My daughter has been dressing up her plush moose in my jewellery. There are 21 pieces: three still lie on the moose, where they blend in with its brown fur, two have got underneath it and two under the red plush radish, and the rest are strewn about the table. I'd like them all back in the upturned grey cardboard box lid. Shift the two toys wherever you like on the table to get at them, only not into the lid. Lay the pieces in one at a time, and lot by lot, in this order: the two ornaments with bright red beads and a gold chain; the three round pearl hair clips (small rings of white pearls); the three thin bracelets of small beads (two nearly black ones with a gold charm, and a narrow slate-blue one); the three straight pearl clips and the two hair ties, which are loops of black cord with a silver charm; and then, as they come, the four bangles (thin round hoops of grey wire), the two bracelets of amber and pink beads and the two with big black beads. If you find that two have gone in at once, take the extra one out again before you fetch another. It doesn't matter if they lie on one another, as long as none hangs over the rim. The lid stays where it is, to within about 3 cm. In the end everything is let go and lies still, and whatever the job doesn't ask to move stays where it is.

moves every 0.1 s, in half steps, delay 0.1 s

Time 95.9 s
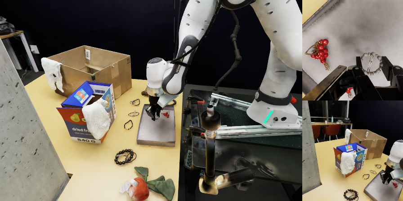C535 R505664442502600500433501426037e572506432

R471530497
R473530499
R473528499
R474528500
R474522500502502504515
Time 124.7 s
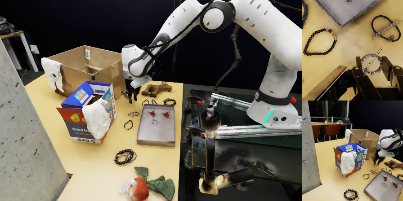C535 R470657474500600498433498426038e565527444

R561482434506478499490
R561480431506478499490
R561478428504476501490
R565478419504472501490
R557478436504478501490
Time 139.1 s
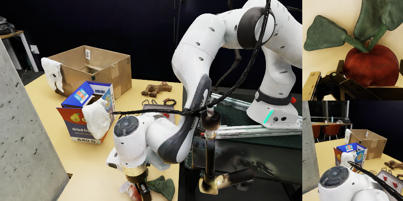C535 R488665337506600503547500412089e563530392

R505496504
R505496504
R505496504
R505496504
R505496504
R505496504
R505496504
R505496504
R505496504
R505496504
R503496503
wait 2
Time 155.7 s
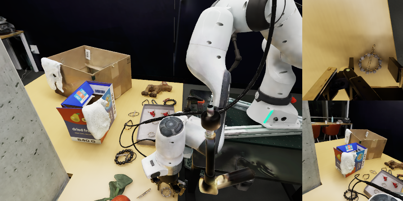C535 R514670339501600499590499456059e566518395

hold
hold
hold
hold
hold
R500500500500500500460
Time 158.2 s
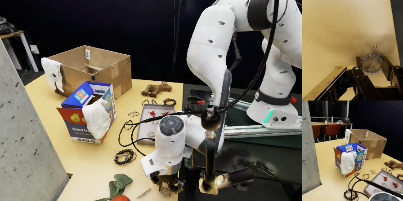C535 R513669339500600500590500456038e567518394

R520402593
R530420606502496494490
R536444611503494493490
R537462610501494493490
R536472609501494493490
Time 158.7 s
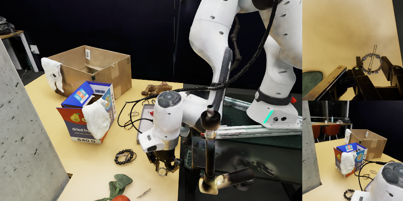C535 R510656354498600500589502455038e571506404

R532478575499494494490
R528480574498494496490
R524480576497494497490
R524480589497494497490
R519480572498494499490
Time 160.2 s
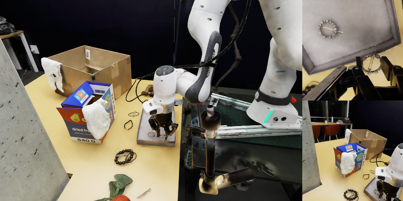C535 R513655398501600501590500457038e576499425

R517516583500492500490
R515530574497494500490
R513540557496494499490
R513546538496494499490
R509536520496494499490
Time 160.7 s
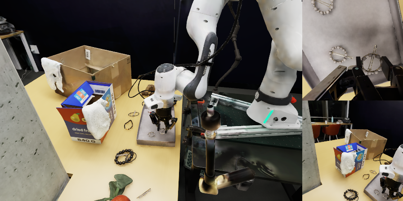C535 R514659412500600502591500458038e576500430

R503532513497494500490
R498528509
R495526509
R497522507
R496522505
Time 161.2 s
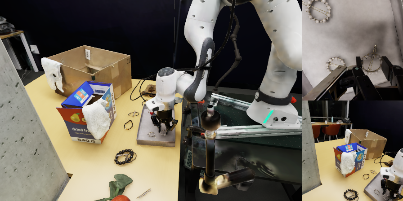C535 R515665414501600501591500459038e573504432

R497520503
R496518502
R496516502
R496516502
R497512500500496500515
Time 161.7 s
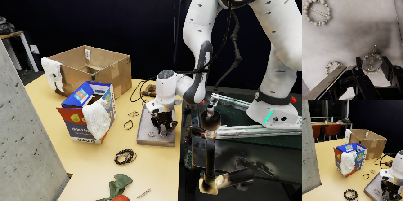C535 R515668415501600500591500459038e571507432

R497508500500496500515
R497504500500496500515
R496502499499496502509
hold
hold
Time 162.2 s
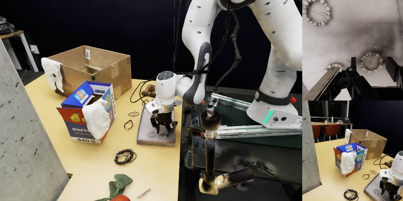C535 R515669415500600500591500459053e571508432

hold
hold
hold
hold
hold
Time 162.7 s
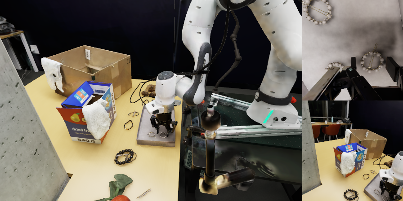C535 R515669415500600500592500461053e570508432

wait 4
R502478501
R502456501
R485420506500496500500
R472386513500490497500
R455396528501488496474
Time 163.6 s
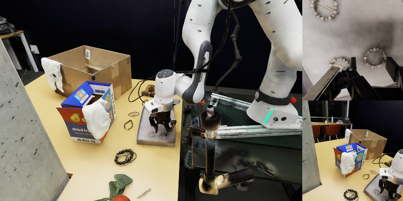C535 R512665415499600499593501463053e572506433

R440418539501488496474
R432450543501488496477
R451476529499492494486
R444492524498492493495
R437502521498492493500
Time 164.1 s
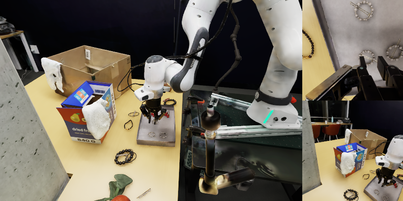C535 R500653422497600501595503470026e576502437

R423504525498490493500
R435506520497494495500
R431506522495494493500
R427506523495492493500
R417504526495490493500
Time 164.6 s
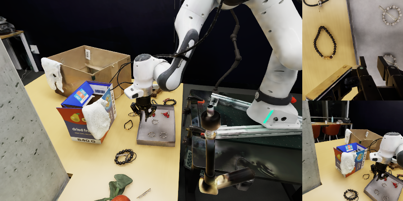C535 R487653427498600502597503477026e573508439

R434502518494494495500
R432514517494496495500
R431524519494496495500
R445524514494498495500
R462540505494500495500
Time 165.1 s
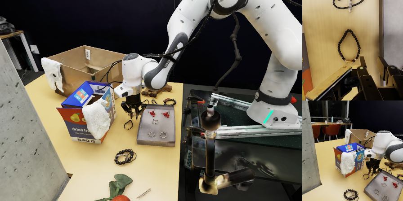C535 R474655433498600502598503482026e568517442

R481550498495502493500
R493542492495502493500
R496540492497502495500
R497536495
R495524496
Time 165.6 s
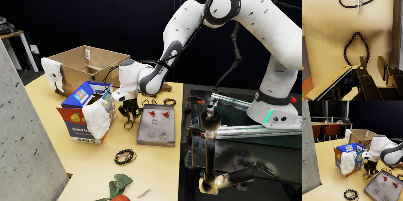C535 R471663433499600500598501482026e565525443

R496522499
R496520499
R496516499
R496514499
R494514501
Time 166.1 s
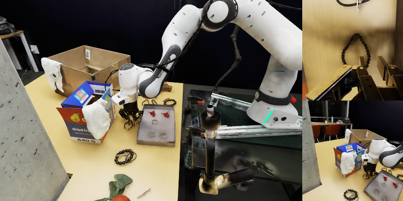C535 R472667433500600500598500482026e563529443

R494514501
R494514501
R493512499
R493510499
R493506499
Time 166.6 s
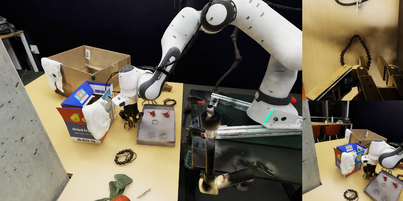C535 R472670433500600500598500482026e563530442

R494504501
R494504501
R494502501
R494502501
R494500501
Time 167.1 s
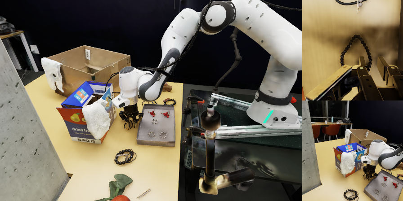C535 R472671433500600500598500482026e562531442

R494500501
R494500501
hold
hold
hold
hold
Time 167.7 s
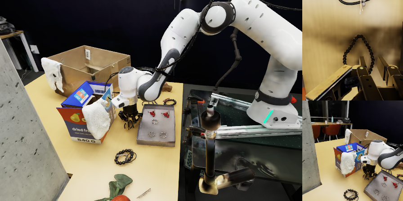C535 R471671433500600500598500482026e562532442

hold
R503500500498500499474
R503500500498500499474
R503500500498500499477
R504502498498500499487
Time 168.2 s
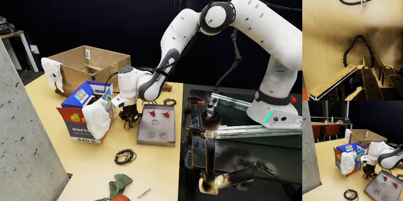C535 R471671433500600500598500482011e562532442

R504502498498500499493
R504502498498500499493
R504502498498500499493
R504502498
R503502500
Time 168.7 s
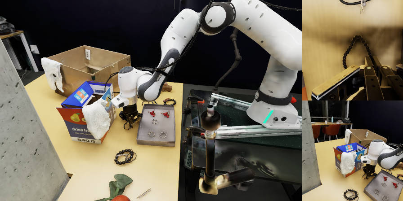C535 R471671433500600500598500482007e562532442

R503502500
R503502500
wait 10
R501482498
R501464498
R513428500
R522394505
R551392513
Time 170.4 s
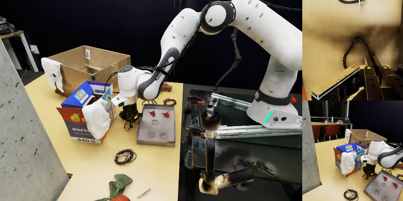C535 R471670433501600499598499482007e562532443

R581404517
R607424520
R617444517504502501493
R619456519505502504493
R617462517503504505493
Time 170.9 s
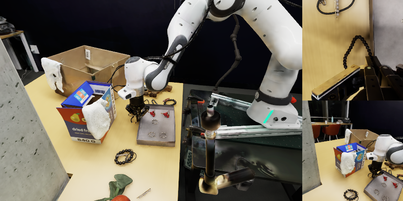C535 R483660435503600498598496483007e569518446

R587462516505504507493
R585462519507504508493
R585462522508504509493
R596462524508502509493
R576464520508502509493
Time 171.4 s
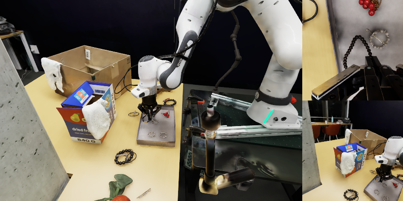C535 R499660436504600496598496482007e575509447

R580466521507502508493
R582470523508504509493
R592474523508504509493
R572472519507504508493
R557486515507502508493
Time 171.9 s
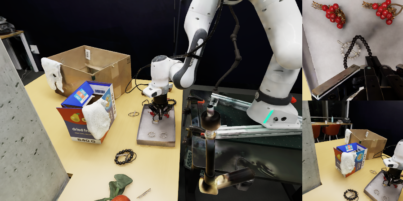C535 R514661439504600497598496482007e579504448

R540496514507502508493
R533508514507502508493
R522504508507502508493
R509508502505502509493
R498508499505502509493
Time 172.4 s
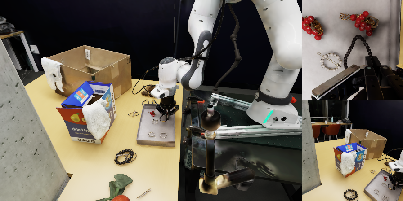C535 R523664441504600498598495481007e580503448

R494510498504502508493
R493506499504502508493
R489506501504502508493
R485504503505502509493
R482504503505502509493
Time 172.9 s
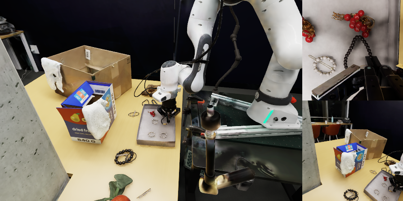C535 R524668440504600498598495481007e578505448

R482502503505502509493
R480502502504502508493
R481496505504502508521
R481492505504502508521
R483490505504502508520
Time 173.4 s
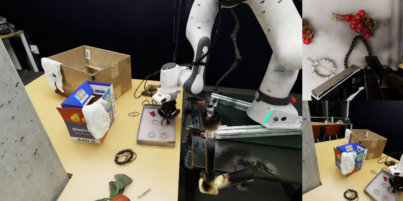C535 R524670440504600498598496481012e577507448

R485490503504502508511
R483488505504502508500
R483488505504502508500
R487490503504500508500
R492490501
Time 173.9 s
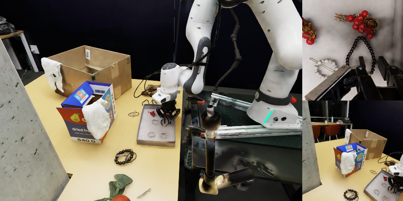C535 R523670441502600499598498480028e576507447

R497492500
R500492500
R502492501
R503492503
R503492503
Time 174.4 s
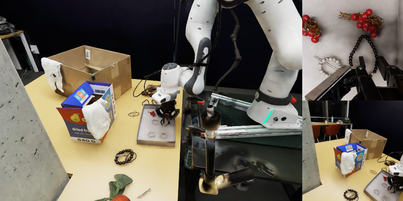C535 R522670440500600500598500481028e576507446

R504494501
R508496499
R508498499
R507500498
hold
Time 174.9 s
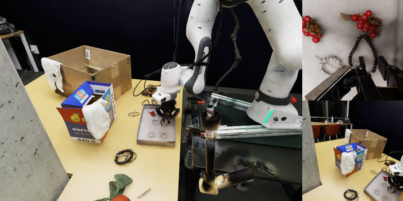C535 R522669441500600500598500481028e577506446

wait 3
R495480506
R493460512
R477434535498512499500
R465414559500522497500
R456428577498526496500
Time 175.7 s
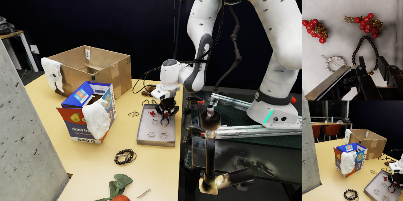C535 R520664443499600501597501478028e579504447

R448450584497526497500
R445474581497524497500
R456496552494518498500
R453506549494518498500
R446516551493518497500
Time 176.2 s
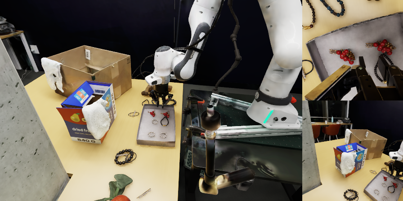C535 R513654459499600503593502462028e585500451

R437520562493522497500
R446522551491518498500
R442524556491518498500
R439524559491520498500
R435524568491524498500
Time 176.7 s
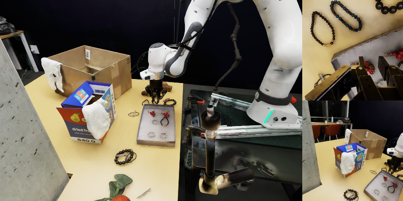C535 R505653470500600504587502451028e584503454

R444524553493518499500
R442526556493520499500
R441528560491522498500
R435526571491526498500
R432532578493522499500
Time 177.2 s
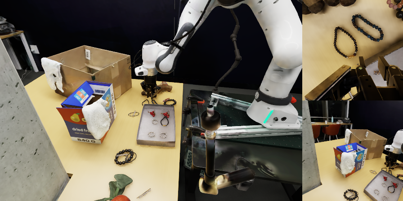C535 R497653482500600503581502442028e581509457

R432538578493516499500
R445540556492510501500
R458558536490506500500
R469570519490502500500
R478564508490500500500
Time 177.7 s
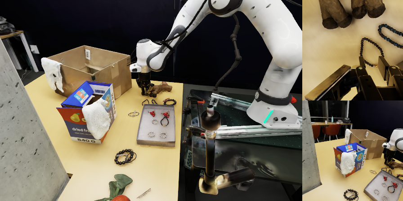C535 R489655494500600504576503435028e578518461

R485564503491500498500
R487560503493500499500
R489550501493498499500
R489548501493498499500
R487546500494498501500
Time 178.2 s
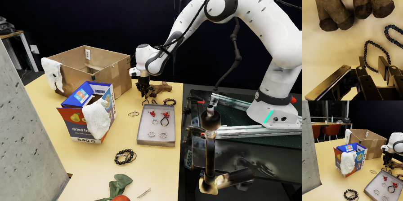C535 R488662494501600502576501435028e576524463

R489540501
R489540501
R489540501
R487540500
R487540500
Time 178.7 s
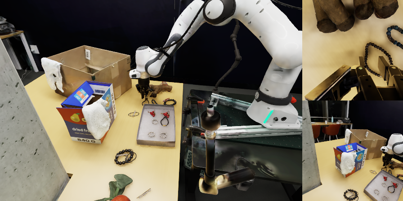C535 R488665494501600502576500435028e575527463

R487538500
R487536500
R489534501
R489532501
R489530501
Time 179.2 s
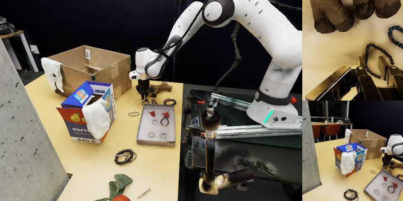C535 R488667494501600501576500435028e574529463

R487530500
R487528500
R487528500
R487526500
R489526501
R490524500
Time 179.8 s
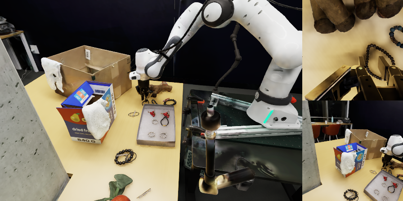C535 R487668494501600501576500435028e574530463

R493518499
R493510499
R496500499
R500500500
hold
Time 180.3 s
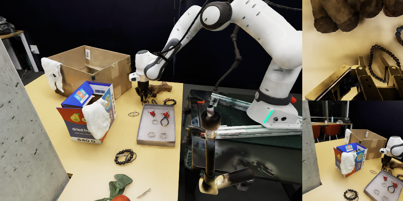C535 R486671495500600501576500436028e573532464

hold
hold
R504500498
R504500498500500500472
R504500498500500500472
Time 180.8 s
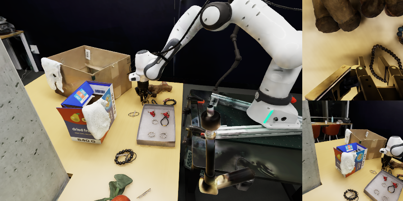C535 R486671495500600501576500436027e573533464

R504500498500500500475
R504500498500500500485
R505496497500500500494
R505496497500500500494
R505496497500500500494
